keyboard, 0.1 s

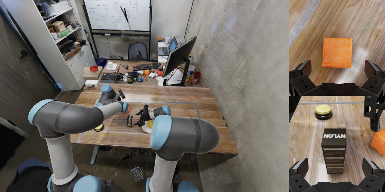R -66 864 532, -81 57 10, 13 0 99, 85. L -197 897 692, 30 94 15, 47 0 -88, 85. Camera 979, 0 74 68, 100 -1 0

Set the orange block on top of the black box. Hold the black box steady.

-
